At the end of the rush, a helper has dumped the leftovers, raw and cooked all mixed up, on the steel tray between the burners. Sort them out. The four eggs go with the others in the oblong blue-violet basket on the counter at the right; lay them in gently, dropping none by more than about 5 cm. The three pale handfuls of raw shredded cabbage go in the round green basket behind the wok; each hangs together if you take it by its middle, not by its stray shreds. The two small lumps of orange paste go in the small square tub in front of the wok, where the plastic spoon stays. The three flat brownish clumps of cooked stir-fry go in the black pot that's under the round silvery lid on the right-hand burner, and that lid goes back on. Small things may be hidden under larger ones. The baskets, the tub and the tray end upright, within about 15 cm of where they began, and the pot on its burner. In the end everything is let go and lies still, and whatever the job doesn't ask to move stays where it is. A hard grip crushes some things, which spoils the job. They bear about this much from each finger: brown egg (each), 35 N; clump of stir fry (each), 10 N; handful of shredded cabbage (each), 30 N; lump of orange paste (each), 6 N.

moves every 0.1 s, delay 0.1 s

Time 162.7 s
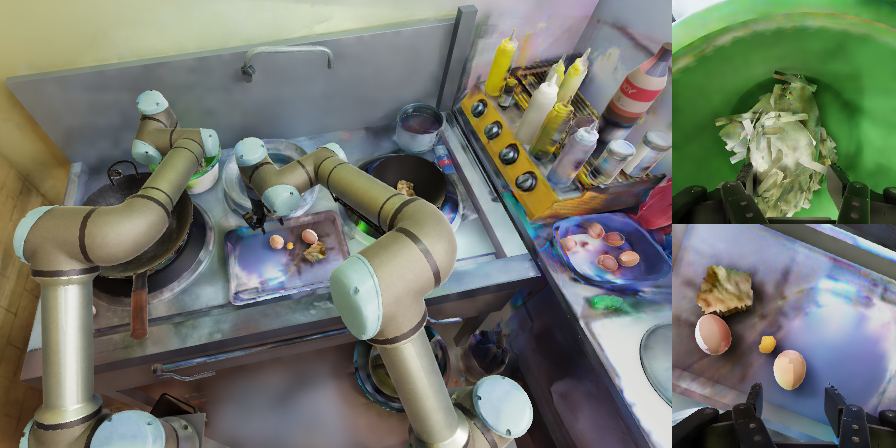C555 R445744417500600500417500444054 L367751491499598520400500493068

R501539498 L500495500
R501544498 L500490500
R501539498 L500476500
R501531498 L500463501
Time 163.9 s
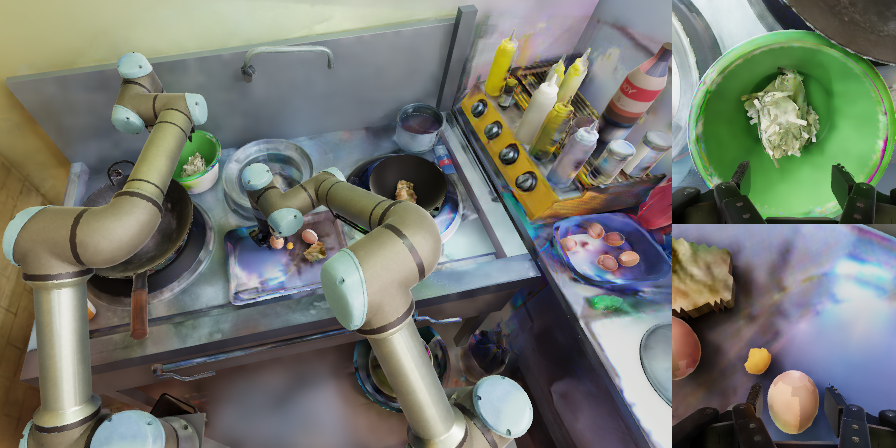C555 R445765416500600500417500445054 L367722491499598520400500493068

L500496500
L500497500
hold
L500498500
L500498500
hold
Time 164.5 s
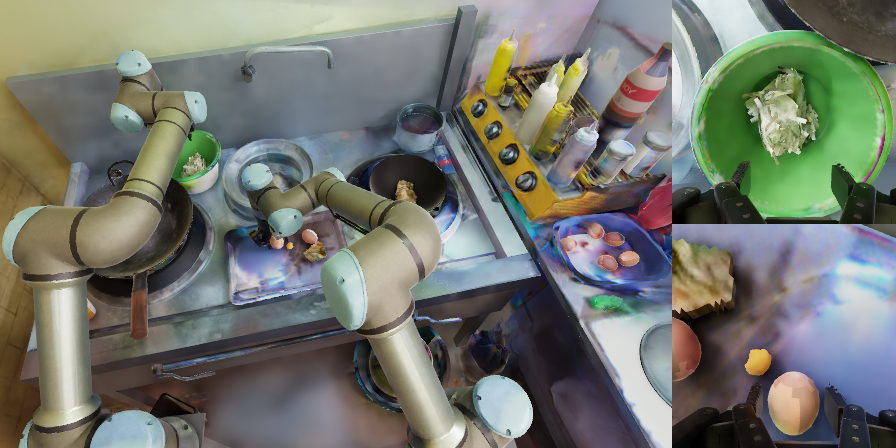C555 R445765416501600500417500445054 L367721491499598520400500493068

hold
hold
R500500500500501501484
R500500500500501501484
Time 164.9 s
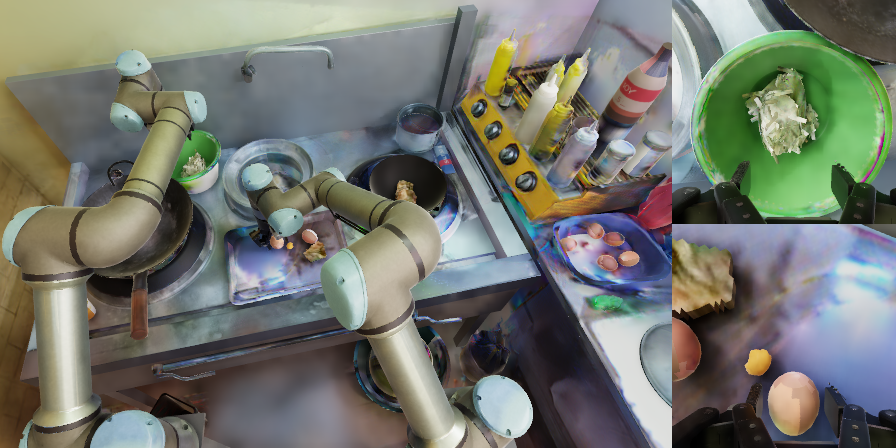C555 R445765416501600499417500445053 L367721491499598520400500493068

R500500500500500500486
R500498501
R499498501
hold
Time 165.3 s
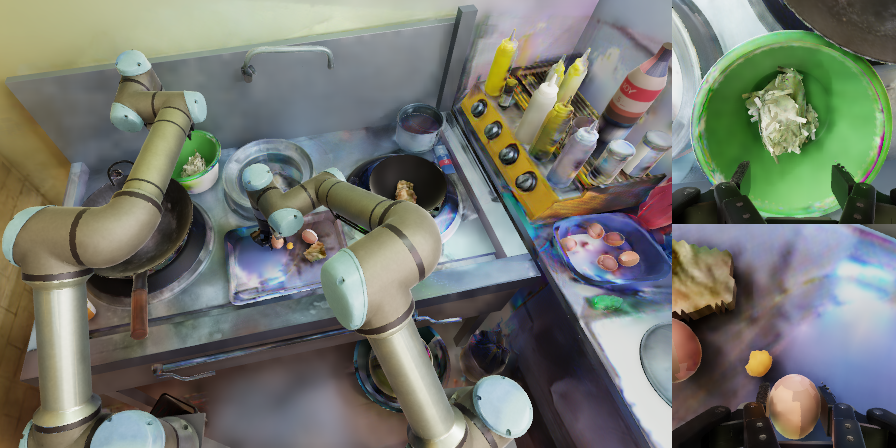C555 R446765416501600499417500445042 L367721491499598520400500493068

hold
R500495500
R500490500
R500478499
R500469500
R500471500
